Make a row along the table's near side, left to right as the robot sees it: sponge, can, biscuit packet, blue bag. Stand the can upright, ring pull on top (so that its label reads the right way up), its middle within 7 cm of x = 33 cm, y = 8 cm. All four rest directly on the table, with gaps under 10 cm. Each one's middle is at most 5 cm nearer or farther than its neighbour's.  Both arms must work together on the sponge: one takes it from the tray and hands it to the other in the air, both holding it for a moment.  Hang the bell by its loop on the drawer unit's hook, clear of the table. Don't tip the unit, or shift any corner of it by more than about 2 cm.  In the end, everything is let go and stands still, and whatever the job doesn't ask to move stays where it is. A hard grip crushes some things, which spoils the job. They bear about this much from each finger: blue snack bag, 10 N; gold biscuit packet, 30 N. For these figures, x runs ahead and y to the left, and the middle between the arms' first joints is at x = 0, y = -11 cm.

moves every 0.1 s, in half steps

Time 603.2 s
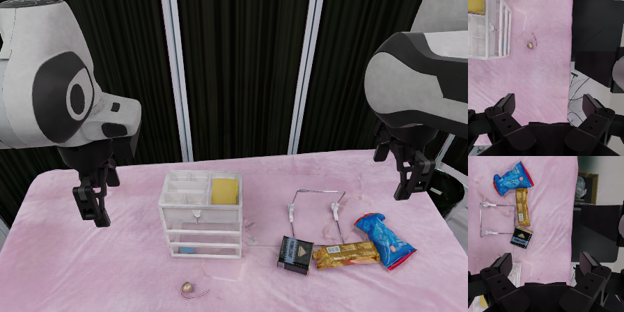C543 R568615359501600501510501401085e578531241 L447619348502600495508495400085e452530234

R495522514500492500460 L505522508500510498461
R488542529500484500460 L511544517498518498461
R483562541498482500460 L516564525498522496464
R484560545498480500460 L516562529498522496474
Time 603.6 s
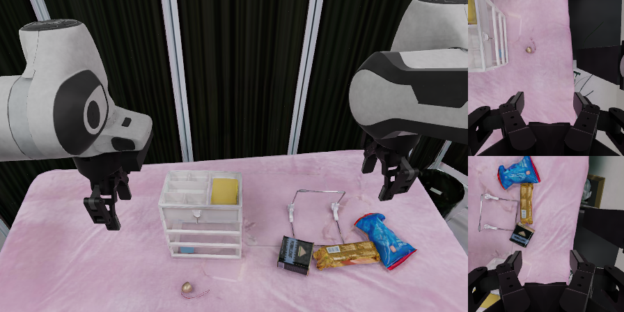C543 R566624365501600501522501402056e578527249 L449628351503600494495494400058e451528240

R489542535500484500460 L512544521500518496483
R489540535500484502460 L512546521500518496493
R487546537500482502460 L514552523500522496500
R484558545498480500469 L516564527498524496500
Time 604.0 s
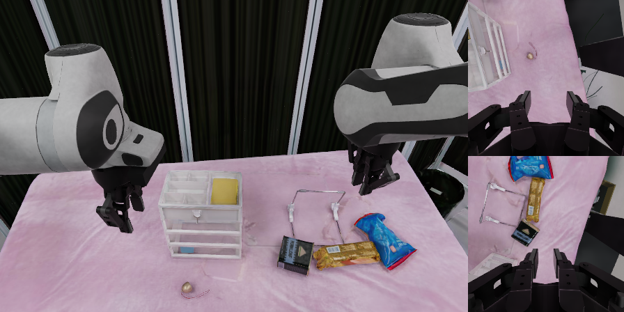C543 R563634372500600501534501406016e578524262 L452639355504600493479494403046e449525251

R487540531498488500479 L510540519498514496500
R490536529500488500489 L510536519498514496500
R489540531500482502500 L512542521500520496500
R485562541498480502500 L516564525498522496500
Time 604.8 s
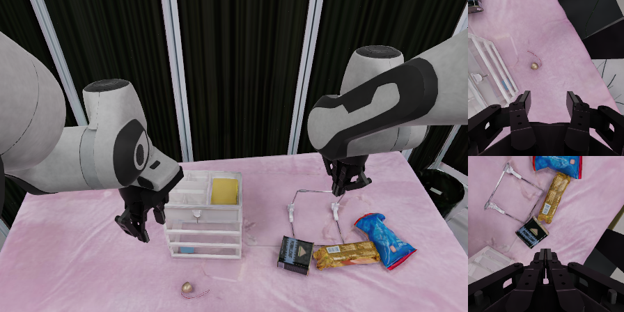C543 R558653385500600500556500417001e574524287 L456659362506599490452494413046e450523274

R492548529500488502499 L511548517498514498500
R490538525500488502499 L509536517500514496500
R488542525498482502499 L509544515500520496500
R485568535498480500499 L513568517498522496500
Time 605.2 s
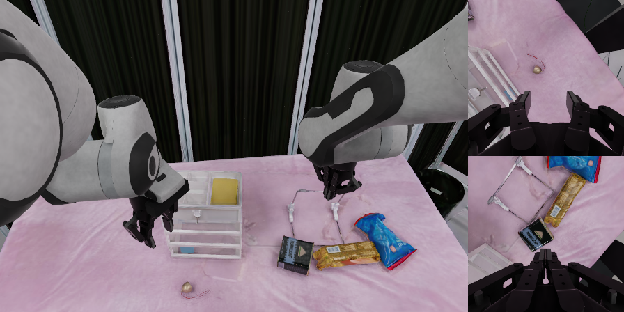C543 R555663390500600499565500424001e571527299 L459669365506599488440494420046e452525286

R490552527500486500499 L511548515498514498500
R492540521500486500499 L509538513498514496500
R490542519500482502499 L507544509500522496500
R488568529498480502499 L511570509498524496500
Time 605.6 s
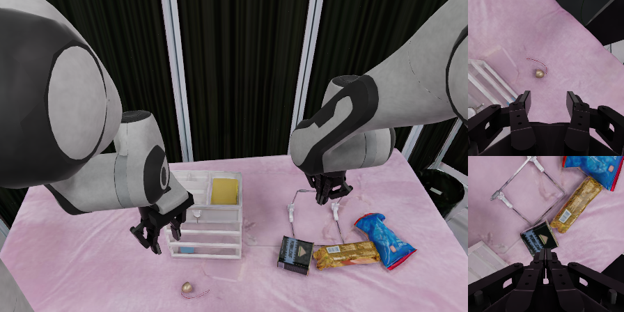C543 R553674395499600499574500433001e569532311 L461679366506599486429495430046e454529298

R492554523500488500499 L509550511500514498500
R492544519500488500499 L507540511498514496500
R491546517500482500499 L505546506498520496500
R490572523498480502499 L510572505498522496500
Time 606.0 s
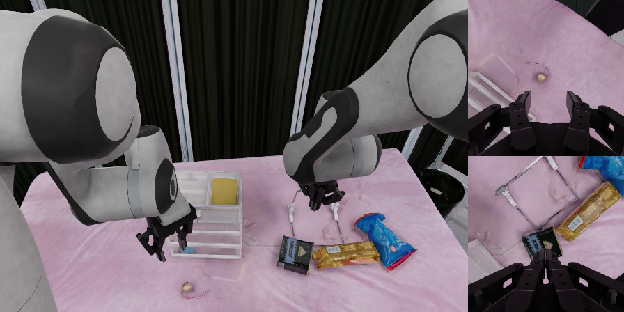C543 R551685399499600498581500442001e567538321 L462690367506598484420495441046e456534309

R496554520500488500499 L507550509500514498500
R497544516500488500499 L507540507500514496500
R493548513500482500499 L506544504498522496500
R491574517498480502499 L508570501498524496500
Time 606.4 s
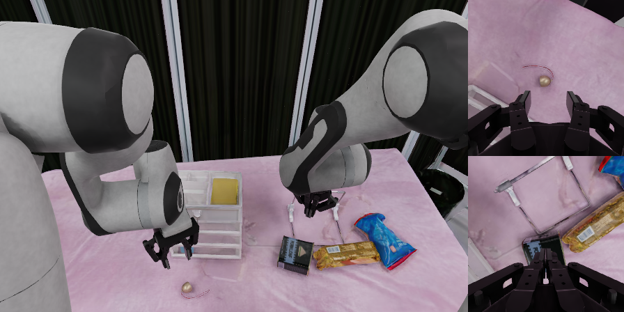C543 R550696402499600498588500452001e566545330 L464701368506598482412497453046e456541318

R497556516500488500499 L506552504500514498500
R497540512500488500499 L504538504500512498500
R493534509500486500499 L502534502498516498500
R495550508498486500499 L504548500498514498500
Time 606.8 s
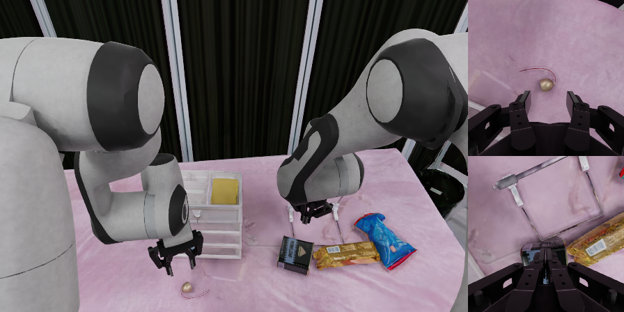C543 R549706404499600497592499461001e566553337 L465710368506598481407498463046e456548326

R499546510500490500499 L504542504500512498500
R499528508500492502499 L502526502500510498500
R498520506500492502499 L502518502500508498500
R498520504498494500499 L502518500500506498500
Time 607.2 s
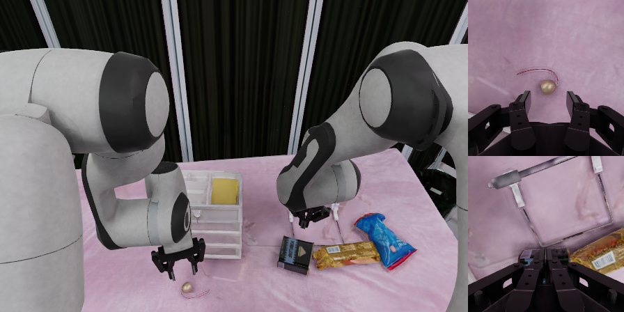C543 R549712405499600497594500466001e566558341 L466716368505598480405499470046e456553330

R498520504 L500518500500504498500
R498516504500496500499 L500516502500504498500
R500514504500494500499 L500514502500506500500
R500516504 L502516502
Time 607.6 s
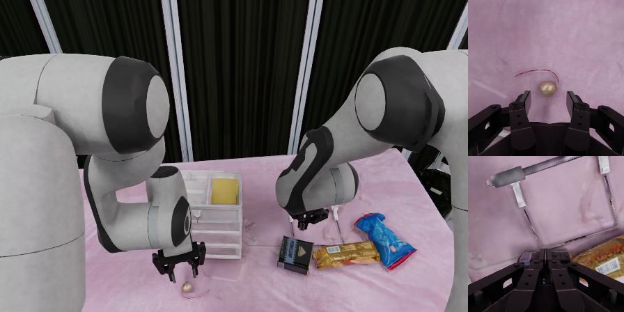C543 R548715405499600497595500469001e566560343 L466719368505598480404500473046e456555332

R500516504 L502512500500504500500
R500510502 L500508502
hold
hold
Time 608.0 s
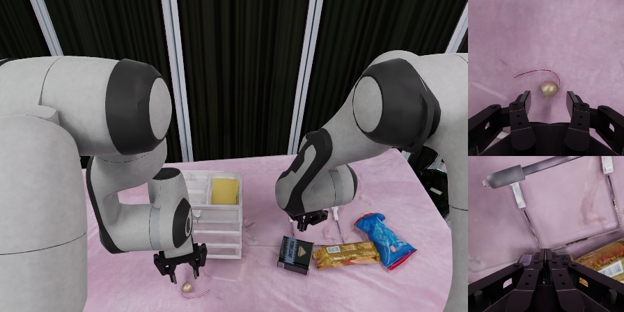C543 R548716406499600497595500469001e565562344 L466720368505598480403500475046e456556333

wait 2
R500514496
R499530492500502500499
R497538490500504500499
R495536490
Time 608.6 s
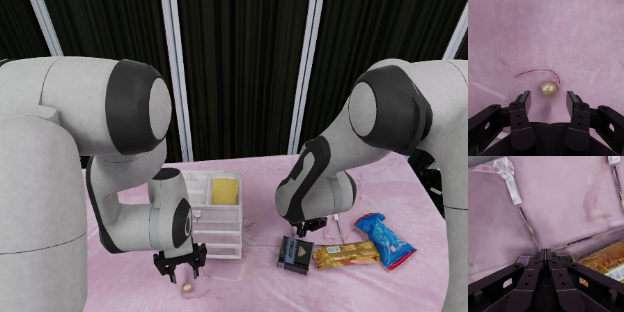C543 R548722404499600496595500468001e565565346 L466720368505598480403500475046e456556333

R493518483
R492508477
R489502467
R487500461
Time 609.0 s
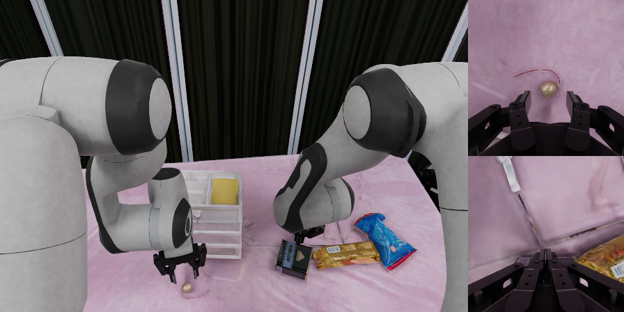C543 R546724399499600496595500468001e563566346 L466720368505598480403500475046e456556333

R487498459
R488498457
R488498457
R489498459
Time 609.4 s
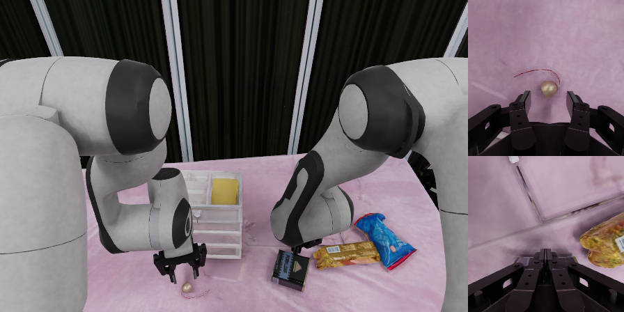C543 R543724391499600496595500468001e561563344 L466720368505598480403500475046e456556333

R494500473
R496500480
R496500482
R494498475
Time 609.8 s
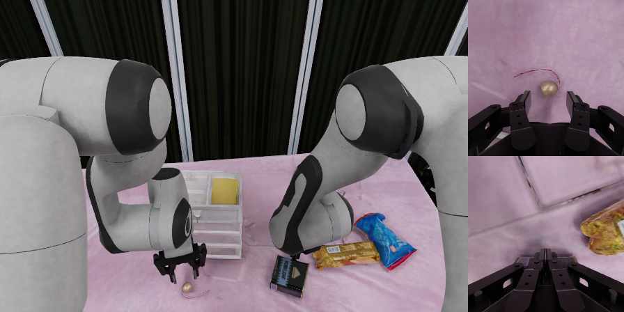C543 R542724386499600496595500468001e559562343 L466720368505598480403500475046e456556333

R494498479
R499498490
R499500490
R497500486
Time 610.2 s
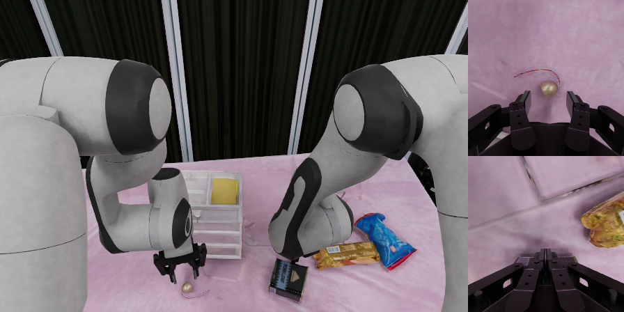C543 R541724384499600497595500468001e558562342 L466720368505598480403500475046e456556333

R496500482
R495500484
R499500492
R502500496
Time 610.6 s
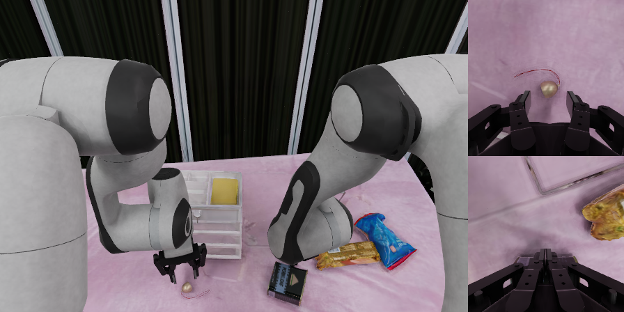C543 R540724382499600497595500468001e558561342 L466720368505598480403500475046e456557333

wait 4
L498512498
L499522494
L499536492
L503538492500498500500
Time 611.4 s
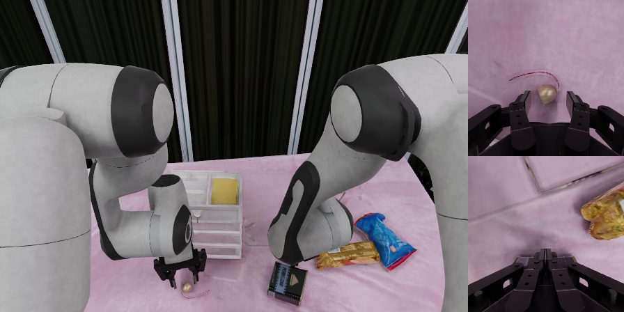C543 R540724382499600496595500468001e557561342 L466725366505598480403500474046e456560336

L502534496
L502530496
R500494502 L500520498
R501488506 L500514498
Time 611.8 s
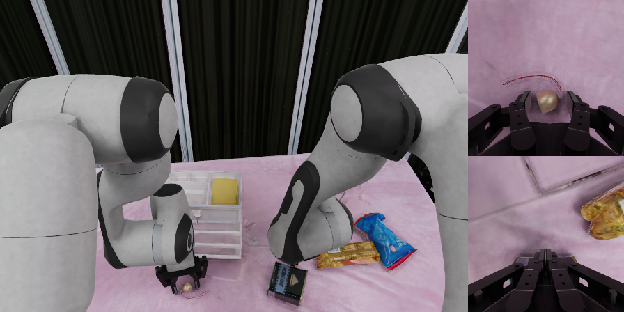C543 R540723382499600497595500468001e558561342 L466731365505598480404500473046e456565339

R503482508500502500499 L500504500
R503482506
R504482502500504502499 L500498500500500500460
R502480502498506504499 L500498500500500500460
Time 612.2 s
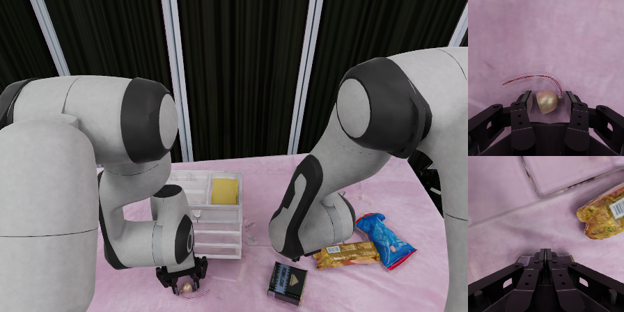C543 R541719383499600497594500466001e559558340 L466731365505598480404500474038e456566339

R502476500498508504499 L500500500500500500460
R504474500498508506499 L498500498500500500467
R502474496498510506499 L498502498500500500472
R502474494495510508499 L498502498500500500472
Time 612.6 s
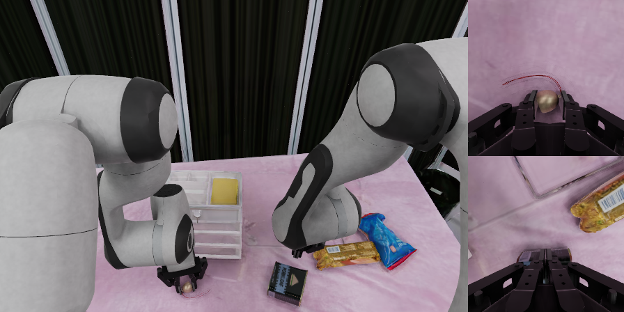C543 R542714383495600495591503459001e564554338 L466731366505598480404500473028e456565339

R504476494495514508499 L498488500500500500472
R505478492495516510499 L498474500
R509480491495518510499 L500460500502494500490
R509480491495518512499 L502456500502490502490
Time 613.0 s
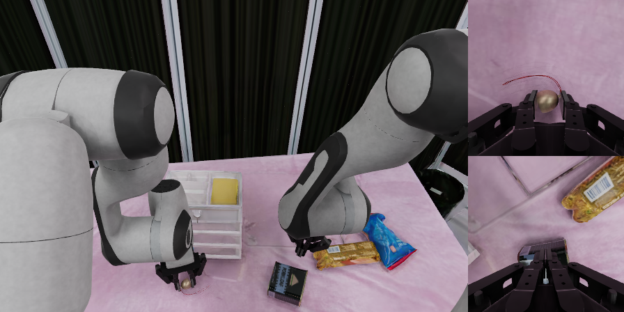C543 R544710381488599493585506448001e571550336 L466726366505598481404500471028e456561336

R509480491495518512499 L502462498506484502490
R509484489495520512499 L502464498508478505490
R509486489495520512499 L502466498509472507490
R509486489497518512499 L504470498509468507490
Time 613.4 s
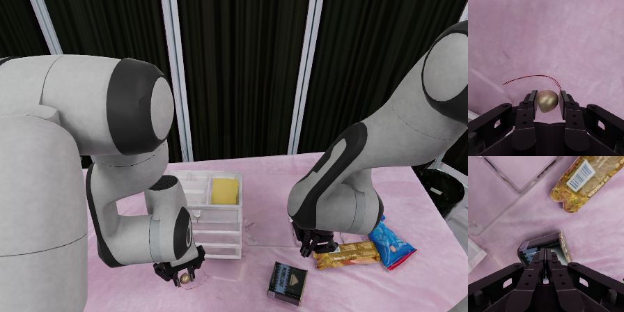C543 R546707378480598492576510436001e580548334 L466719366505599488412499453028e457555332

R511484489497518512499 L506474499511468507490
R513486487497520510499 L504476496513466507490
R513488487495520512499 L502474496513466509490
R513490487495520512499 L504474496511466509490
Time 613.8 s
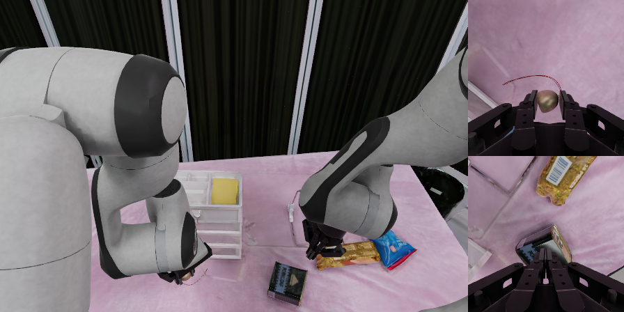C543 R549704375472596492564513425001e589547331 L467714366501600497427499432028e462551328

R513492489497518512499 L504474496511466509490
R513494489497518512499 L504474496513466507490
R511496489497520512499 L504474494513466507490
R513496489497520512499 L504474494511466507490
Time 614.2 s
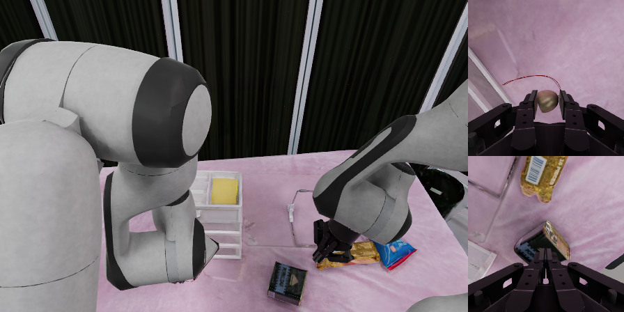C543 R553703372464593494552514416001e598547328 L467710365496600506447503415028e470548323

R513496489497520512499 L506474495511464509490
R511496487497520512499 L508474495511464509490
R513498489497520512499 L509476493511466509490
R513498489497518512499 L507476493511466507490
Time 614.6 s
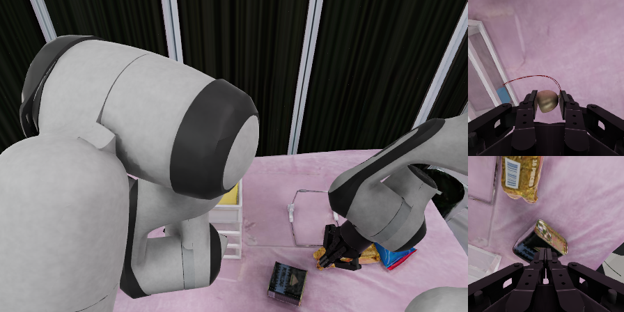C543 R556703368456590496537515408001e608549325 L469705365487598512471508405028e482547315

R513500491497518512499 L505476492513466507490
R513500491497520512499 L507476491513466507490
R513504489497520510499 L511476491511466509490
R513504489497520510499 L511478489511464509490
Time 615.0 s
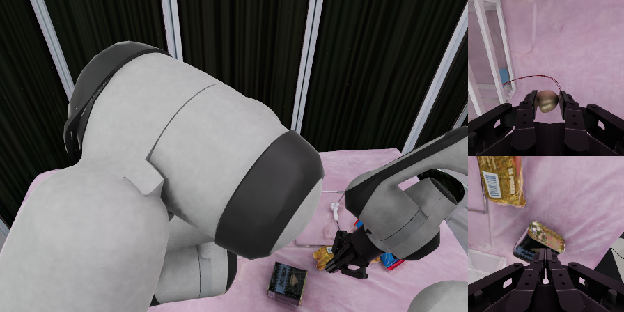C543 R560704365449586500523513403001e618552321 L470700363478596517496517401028e495547304

R511504491497520512499 L513478491511464509490
R511504493497520512499 L509480491511466507490
R513508493499520512499 L507480491511466507490
R511508491499520510499 L509480491511464507490
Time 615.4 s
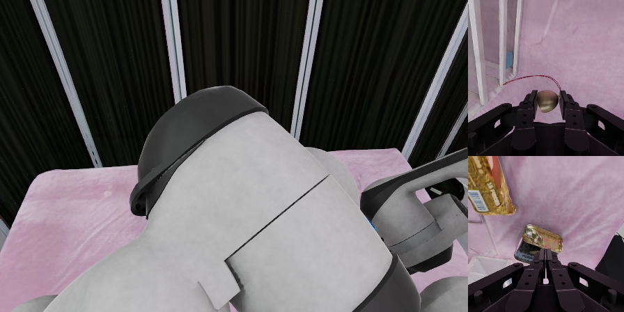C543 R562705362443582505507511401001e627558317 L471696361468593519521526406028e509552286

R509508493497520510499 L511480489511464509490
R509510493497520510499 L515480489511466509490
R506512497497520512499 L515480491511466507490
R502516496497522512499 L513480493509464507490
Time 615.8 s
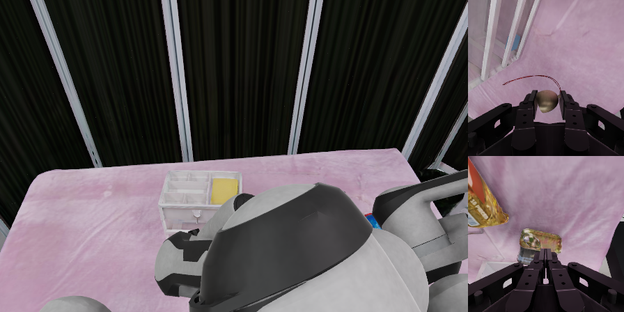C543 R564708359439578511492507401001e637565312 L474692359458589517543536417028e519560269

R502516496499520510499 L514478495509464507490
R504516498499518508499 L516480497511466509490
R500514500497518510499 L514482499511466509490
R502512502497516508499 L510484503509468507490
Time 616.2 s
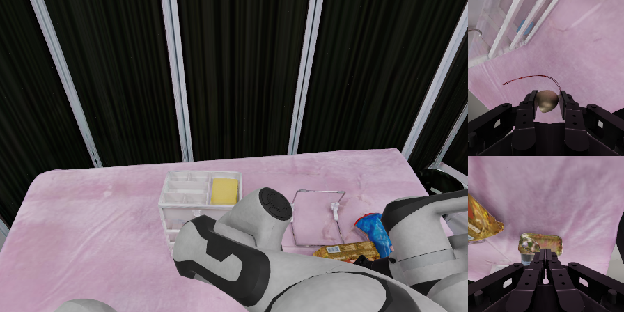C543 R564711357435574517478503402001e644574306 L476689359449585513560546434028e523567258

R501508506500510504499 L510488505506480502490
R499508506502508504499 L508492505504482502490
R498508506499510506499 L506492502506478504490
R501510506500510504499 L507492507506484504490
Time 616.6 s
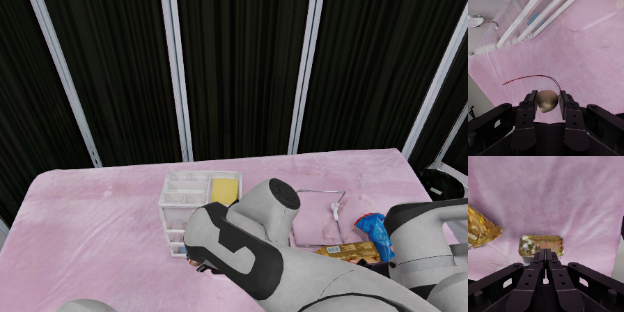C543 R563713357434573520472501404001e648580304 L477687361445583509567550446028e525571257

R501510506500510504499 L509494507504486502490
R499508508500510504499 L504494504506482502490
R499506508502508504499 L505494506502488502490
R503502506 L506498502
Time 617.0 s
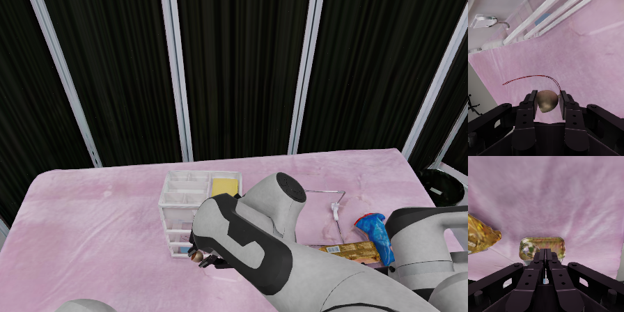C543 R563715356434571523467500406001e650585301 L477686362443582507571553453028e526574257

R503498506 L502500496
R501498508
R501498508 L504500496
R503498508 L504500496
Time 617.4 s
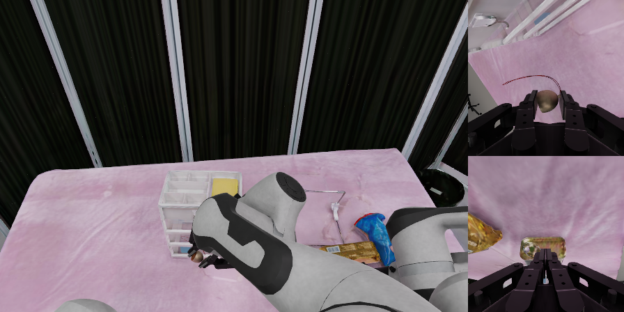C543 R563715357434571523467500406001e651585301 L477686362443582506571553453028e526574257

R501500506
R502500502
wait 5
L503506512
L508512523502500498490
L511518537502500496490
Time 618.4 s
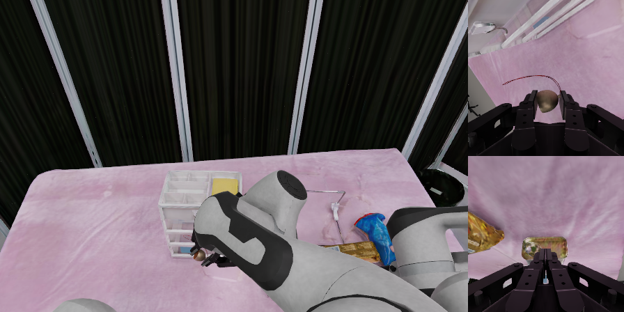C543 R563715357434571524467500406001e651585301 L479687364444583507572552454028e526575259

L509520537
L508516529502500498490
L508512525
L506510519502500498490
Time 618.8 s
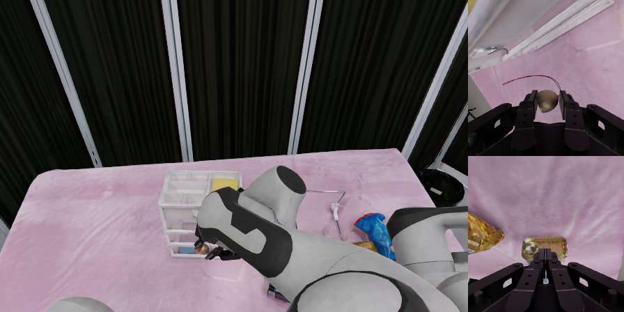C543 R563715357434571524467500406001e651585301 L480689370445583508572551454028e527576264

L504510518
L502510518
L503508514
L503508514
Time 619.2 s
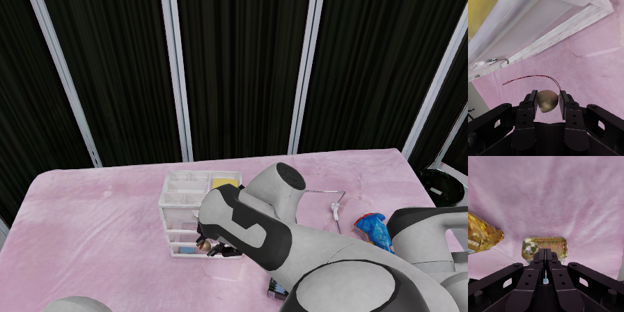C543 R563715357434571524467500406001e651585301 L481690373446584508573551454028e528577267

L501506514500500498490
L501506516
L499504510
L502504504
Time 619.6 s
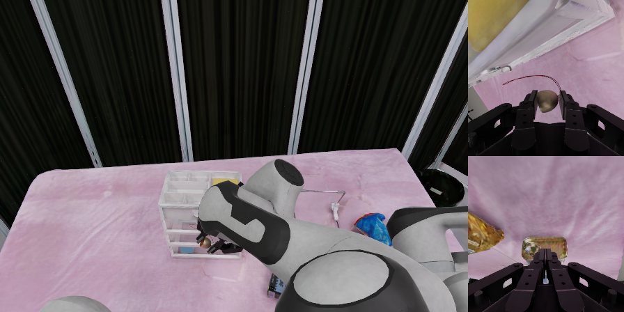C543 R563715357434571524467500406001e651585301 L481691375447584507573550454028e528578269

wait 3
L502500502
L503500506
L505500510
L505498514
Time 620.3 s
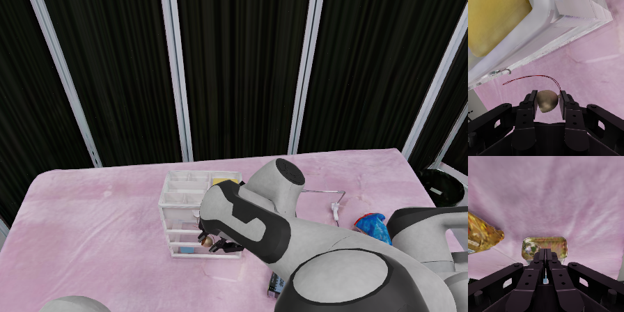C543 R563715357434571524467500406001e651585301 L482690376447585508574550454028e528578270

L501500516
L499502516
L499502512
L501504506
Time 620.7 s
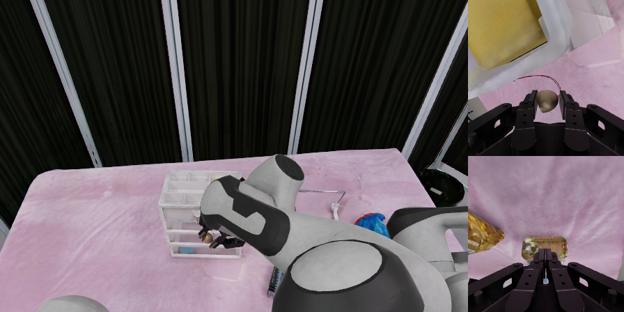C543 R563715357434571524467500406001e651585301 L482691378447585508574550455028e528578272

L506506502
L506508501
L506508501
L504506500
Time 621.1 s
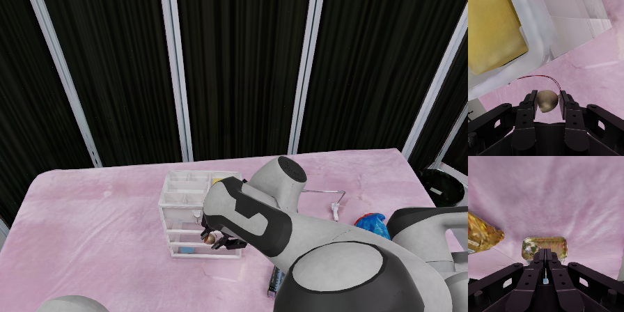C543 R563715357434571524467500406001e651585301 L483692378447584508573550454028e528579272

hold
hold
hold
hold
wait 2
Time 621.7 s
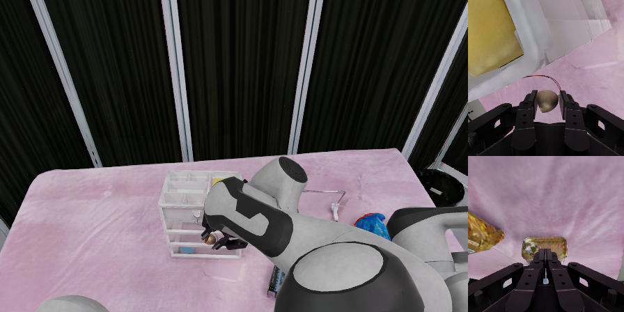C543 R563715357434571524467500406001e651585301 L484692378447584508573550454028e528579273

hold
hold
L500500500500500500524
L500500500500500500524
L500500500500500500524
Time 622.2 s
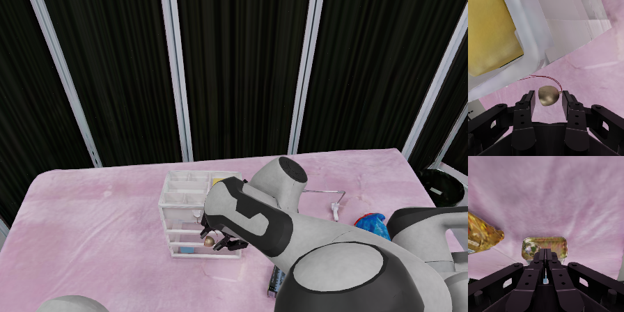C543 R563715357434571524467500406001e651585301 L484692378447584508573550454040e528579273

L500500500500500500516
L500500500500500500508
hold
hold
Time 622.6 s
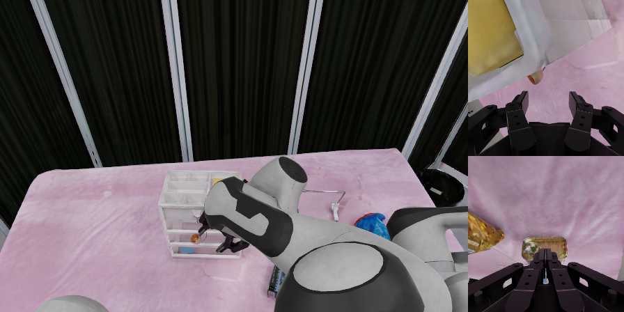C543 R563715357434571524467500406001e651585301 L484692378447584508573550454052e528579272

hold
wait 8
L507490491
L511480483
L520468472500504500500
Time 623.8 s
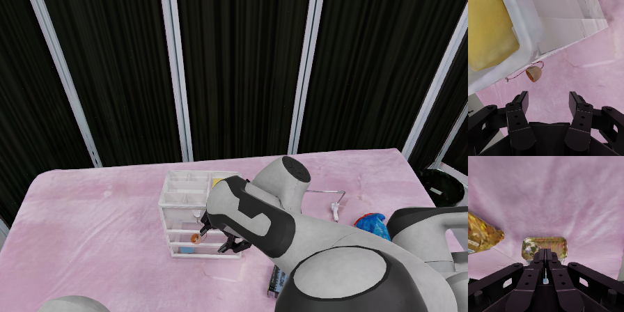C543 R563715357434571524467500406001e651585301 L485690377447584508573550454052e528578270

L521466470498506498500
L525470468496510496500
L528472472494514496500
L534482479493522491500
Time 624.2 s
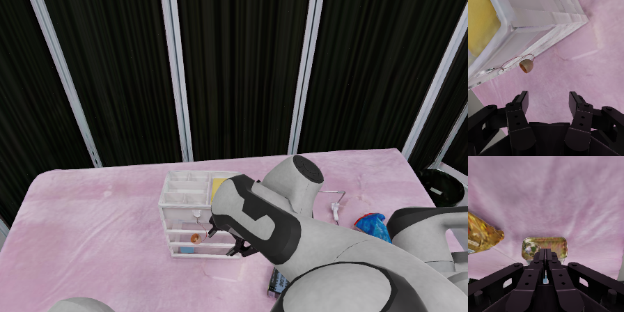C543 R563715357434571524467500406001e651585301 L492684371450586510570547446052e525571263

L536490483493528489500
L533502491491530487500
L535508493489532489500
L536518499489534487500
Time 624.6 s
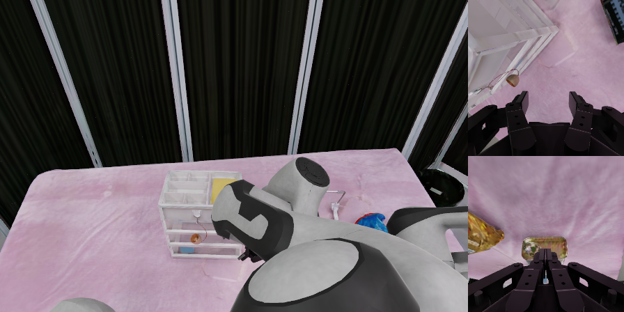C543 R563715357434571524467500406001e651585301 L500685369460590514558537427052e521563264

L534522503489534487500
L530528506489532485460
L529528508489532487460
L529532508491534487460
